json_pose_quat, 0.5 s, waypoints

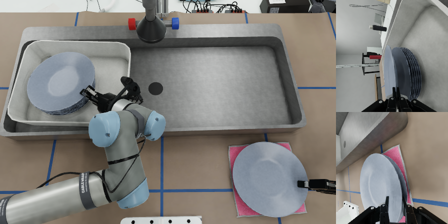R 212 -474 53, 12 60 -79, -17 -77 -62, 32. L 516 252 134, 51 78 -36, -20 -31 -93, 4. Camera 193 -13 801, 35 -2 -94, -2 -100 2
{"right": {"position": [0.212, -0.474, 0.053], "rotation": [0.324, -0.940, 0.100, -0.032], "gripper": 0.032}, "left": {"position": [0.516, 0.252, 0.134], "rotation": [0.541, -0.792, 0.233, -0.160], "gripper": 0.004}}

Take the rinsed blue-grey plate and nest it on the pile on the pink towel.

{"right": {"position": [0.241, -0.516, 0.124], "rotation": [0.356, -0.926, 0.119, -0.045]}, "left": {"position": [0.489, 0.161, 0.230], "rotation": [0.428, -0.735, 0.458, -0.258], "gripper": 0.000}}
